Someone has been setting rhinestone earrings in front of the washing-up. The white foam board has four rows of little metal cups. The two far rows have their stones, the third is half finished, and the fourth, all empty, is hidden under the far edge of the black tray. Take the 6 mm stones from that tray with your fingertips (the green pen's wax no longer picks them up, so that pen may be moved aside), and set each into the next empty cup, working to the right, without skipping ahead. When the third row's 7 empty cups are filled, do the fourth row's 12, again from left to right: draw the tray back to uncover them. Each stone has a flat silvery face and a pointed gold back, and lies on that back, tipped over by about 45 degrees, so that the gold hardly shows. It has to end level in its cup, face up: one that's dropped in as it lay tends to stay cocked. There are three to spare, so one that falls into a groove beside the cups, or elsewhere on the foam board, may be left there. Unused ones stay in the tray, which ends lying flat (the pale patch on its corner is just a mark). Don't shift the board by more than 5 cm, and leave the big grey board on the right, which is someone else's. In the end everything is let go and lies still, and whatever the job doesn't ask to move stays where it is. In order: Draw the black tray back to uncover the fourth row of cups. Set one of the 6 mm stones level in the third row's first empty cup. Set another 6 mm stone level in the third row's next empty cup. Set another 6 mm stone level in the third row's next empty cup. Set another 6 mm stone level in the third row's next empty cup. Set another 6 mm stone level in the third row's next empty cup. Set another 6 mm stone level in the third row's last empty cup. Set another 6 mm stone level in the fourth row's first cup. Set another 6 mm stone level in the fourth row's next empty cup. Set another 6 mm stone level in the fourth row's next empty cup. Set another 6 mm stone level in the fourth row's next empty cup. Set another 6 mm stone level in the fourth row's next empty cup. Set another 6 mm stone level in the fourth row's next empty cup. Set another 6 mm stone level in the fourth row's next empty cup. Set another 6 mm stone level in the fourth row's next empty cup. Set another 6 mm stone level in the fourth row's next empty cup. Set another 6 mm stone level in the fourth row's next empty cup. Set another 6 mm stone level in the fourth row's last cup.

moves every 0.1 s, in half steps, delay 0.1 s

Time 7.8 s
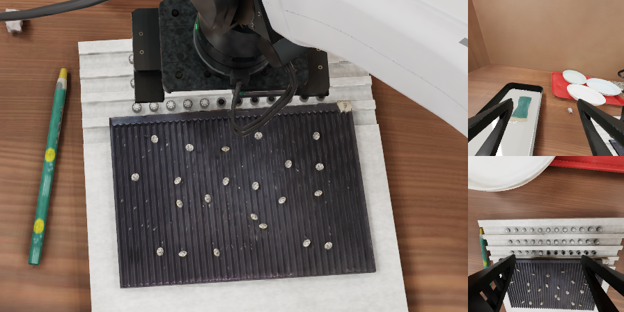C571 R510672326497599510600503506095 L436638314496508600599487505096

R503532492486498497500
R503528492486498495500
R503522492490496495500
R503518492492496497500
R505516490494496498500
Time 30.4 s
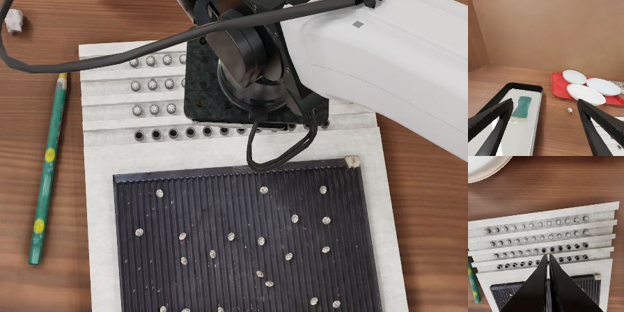C571 R516675323500599517600500495004 L436638314496508600599487506096

R487512515488488503500
R485508517492490503500
R485500517496494504500
R485496517
R485496517
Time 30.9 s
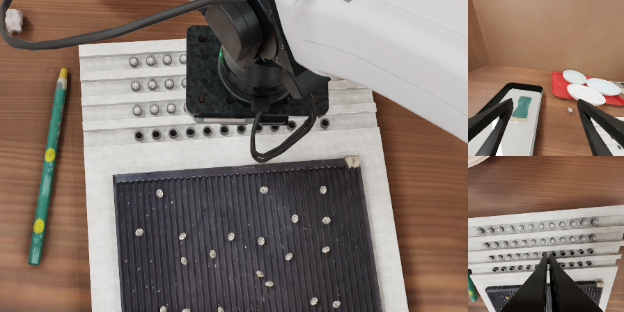C571 R515677323499599511600501499004 L436638314496508600599487506096

R487496515
R489498515
R491498511
R495498508
R498500504
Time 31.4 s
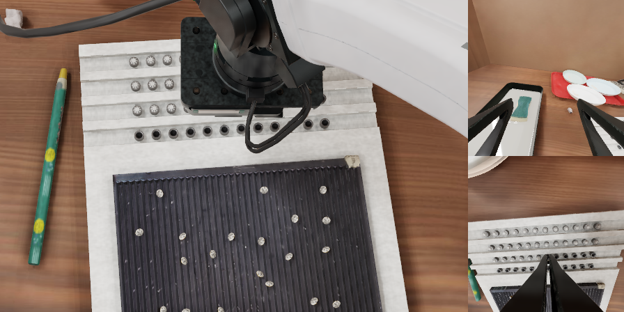C571 R514677325498599510600502500004 L436638314496508600599487506096

hold
hold
hold
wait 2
R500500500500500500510
R500500500500500500510
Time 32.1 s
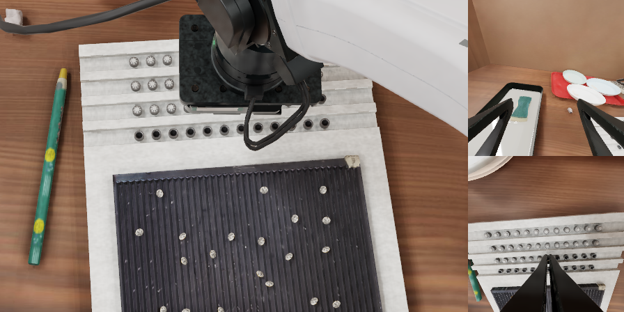C571 R514677325498599510600502500006 L436638314496508600599487506096

R500500500500500500506
hold
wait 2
R500490500508498501500
R500480498516498499500
R503468486530496500500
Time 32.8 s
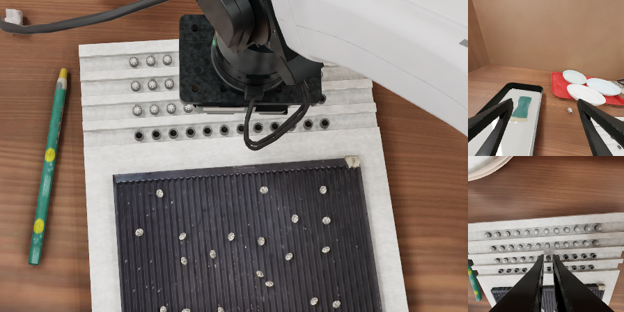C571 R514677325498599511600502500014 L436638314496508600599487506096

R510458471540496499500
R514456445544496499500
R521464431546498499500
R528480424544502497500
R529490430540504497500
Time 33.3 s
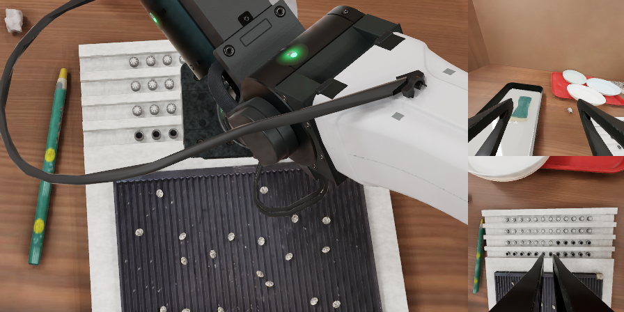C571 R513671318493593535600505508014 L436638314496508600599487506096

R528494450532506498500
R529498460528508498500
R525498466526508500500
R522500468524508500500
R522498474522508502500
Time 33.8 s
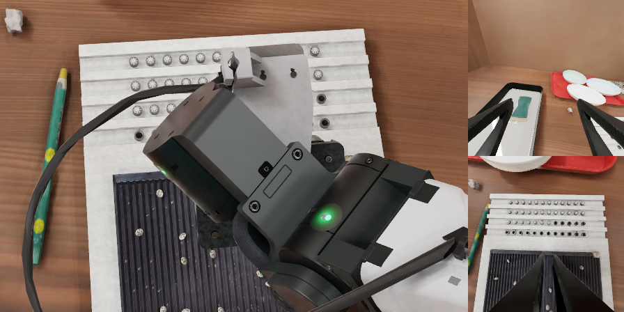C571 R515670308492586551599502511014 L436638314496508600599487506096

R522498480520508502500
R519498481518506501500
R517498485514506503500
R517500487518506503500
R515504487522504504500
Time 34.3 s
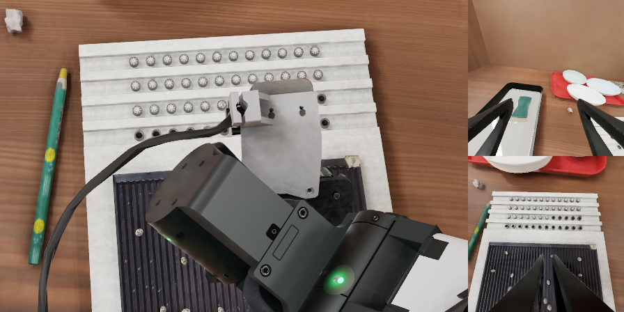C571 R517670305492581558599502511014 L436638314496508600599487506096

R517508485524504502500
R521506490518506501500
R520500496512506501500
R516496497508506503500
R514496497508504503500
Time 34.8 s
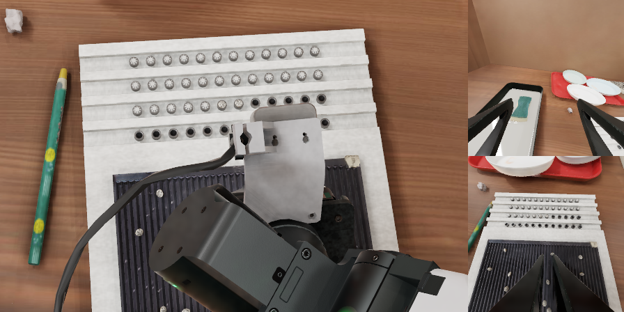C571 R517672303491576564599502511014 L436638314496508600599487506096

R514498495508504503500
R514498495506504502500
R510498497504504500500
R504498498
hold
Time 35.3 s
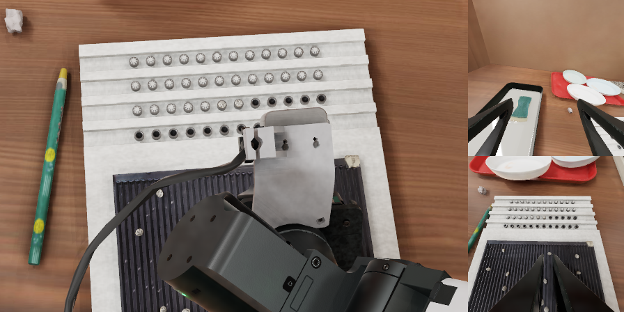C571 R518671303492574566599502510014 L436638314496508600599487506096

R502502498
hold
hold
hold
R502508504
R501512508
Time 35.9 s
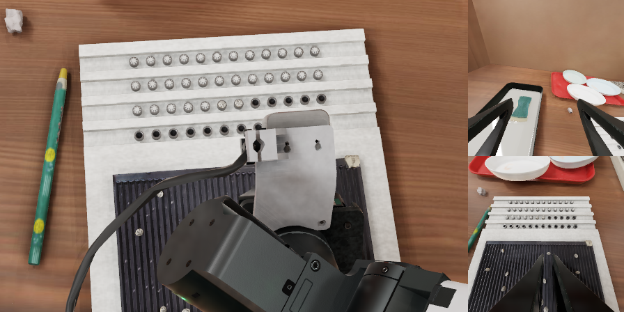C571 R518671303492574567600502509014 L436638314496508600599487506096

R501516512
R501520512
R505526512496498494500
R505528512496498494500
R505526510494498494500
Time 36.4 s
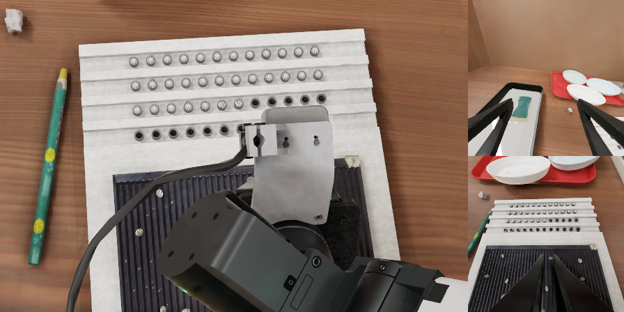C571 R518672305491572569600505508014 L436638314496508600599487506096

R506520504494496494500
R504516502494496496500
R502514502494496496500
R500512502494496496500
R500512502496496496500
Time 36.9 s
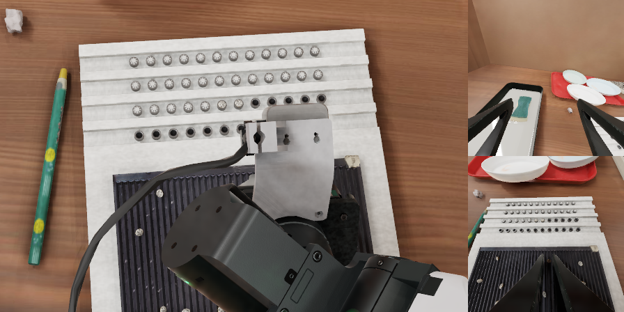C571 R518674306492573568600504508014 L436638314496508600599487506096

R500508502
R500504500
hold
hold
hold
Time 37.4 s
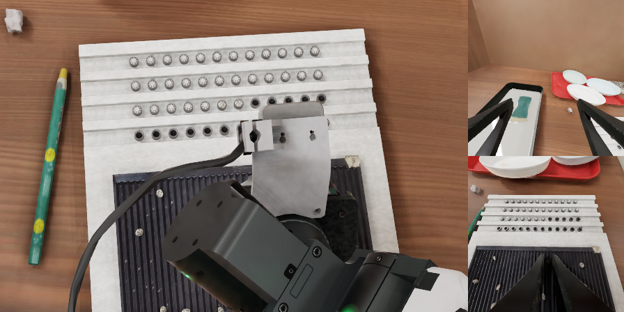C571 R518675306492574567599502510014 L436638314496508600599487506096

hold
hold
R500500500500502500491
R500500500500502500491
hold
hold
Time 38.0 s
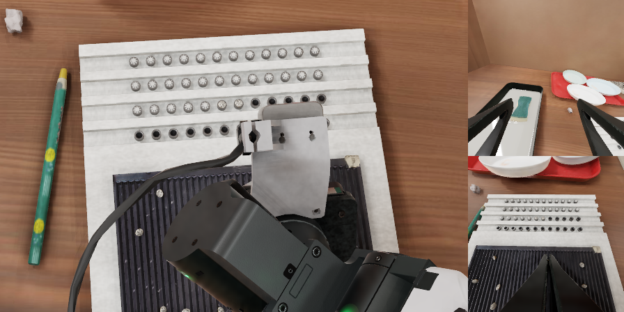C571 R518675306492574567599502510004 L436638314496508600599487506096

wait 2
R500492500492496499506
R500484502484492499500
R495470514472484498500
R484458523466476499500
R468454546464468503500
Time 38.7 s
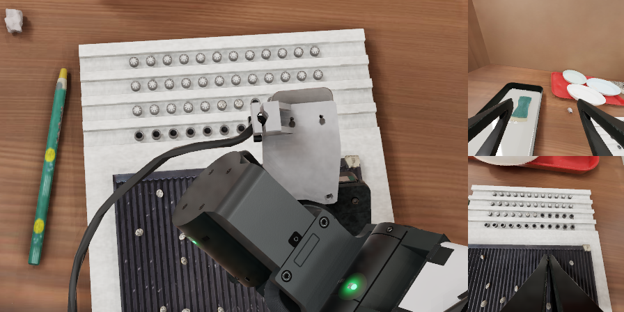C571 R522675306497582557599497510004 L436638314496508600599487506096

R457452565463464507500
R456470573464460503500
R459486565466460501500
R462490549476464504500
R467496540482468505500
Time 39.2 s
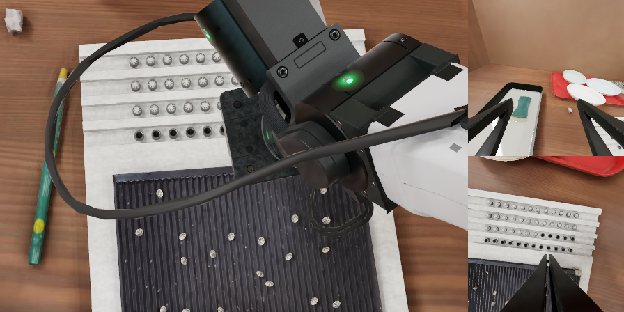C571 R521672318495595532597497522004 L436638314496508600599487506096

R471498534484474505500
R475502534486478503500
R478500530490480503500
R478496528494484506500
R480490525496486506500
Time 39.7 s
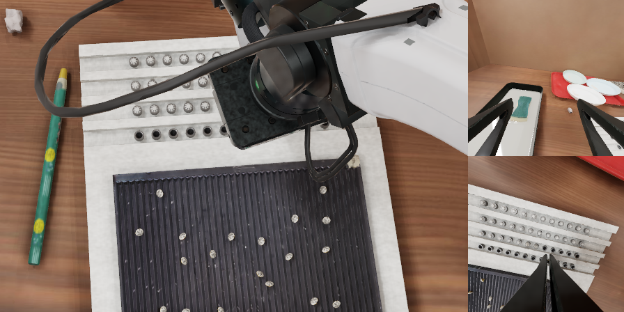C571 R519675323496598518594498533004 L436638314496508600599487506096

R481492519496488506500
R483496517494486504500
R483502515490486501500
R483500517492488503500
R483494517498490506500
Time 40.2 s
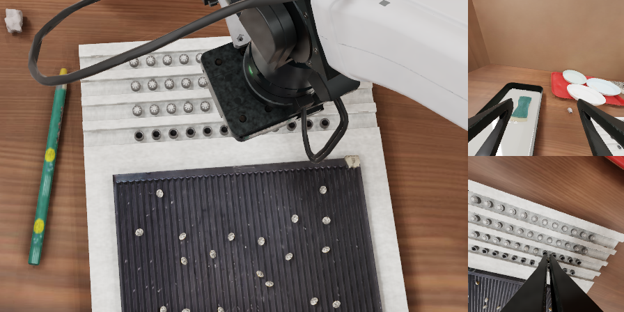C571 R518677324498599511592498538004 L436638314496508600599487506096

R485494513500492506500
R487494511500494506500
R487494511500496506500
R487494511502496506500
R489494509502496506500
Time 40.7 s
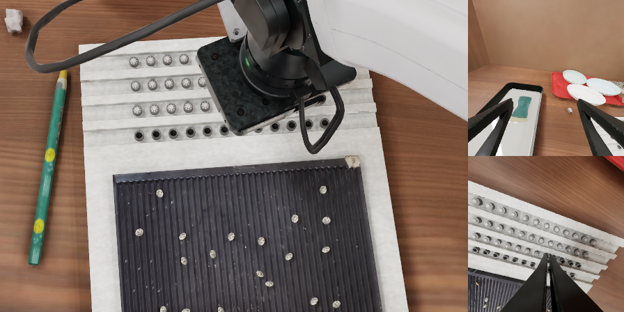C571 R518677325497600509591499541004 L436638314496508600599487506096

R491494507502498504500
R493494508
R496494506
R498496504
R498498502
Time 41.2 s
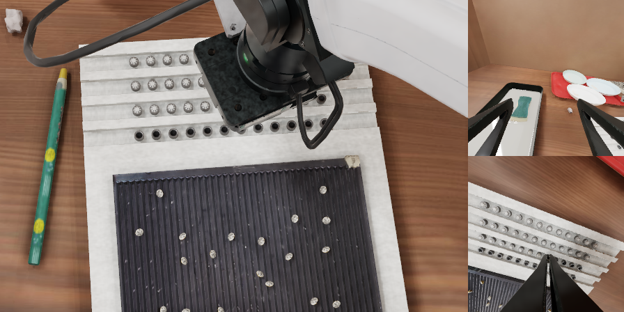C571 R517677325495600509591501542004 L436638314496508600599487506096

hold
hold
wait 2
R500498500500500500514
R500498500500500500510
hold
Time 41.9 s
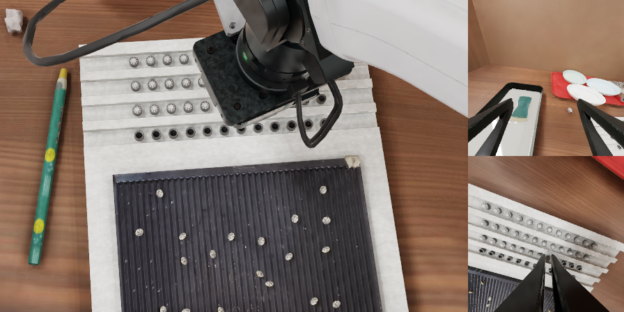C571 R516677326495599509591501542013 L436638314496508600599487506096

hold
hold
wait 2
R500488498498496500500
R502476496496494500500
R508468477494490498500
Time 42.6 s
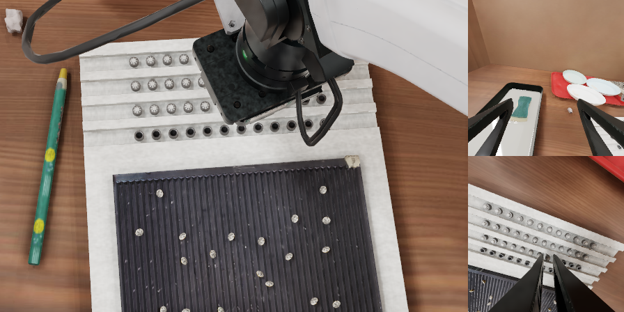C571 R516676326496600508591501542014 L436638314496508600599487506096

R515464461494486498500
R523464440496484498500
R526466426498484500500
R528482424496486500500
R530498416492486497500
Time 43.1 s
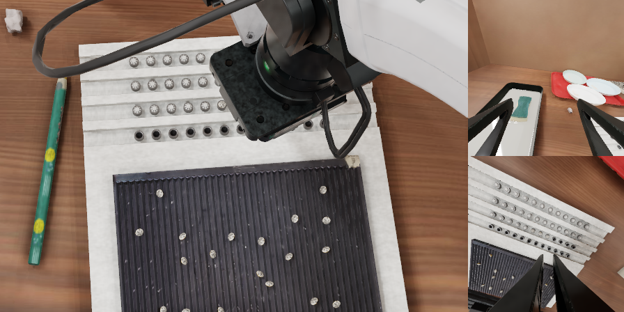C571 R520669319497600506588500547014 L436638314496508600599487506096

R533504410490484495500
R530504416490486495500
R526504424492486495500
R523508432492488497500
R523510436492488495500
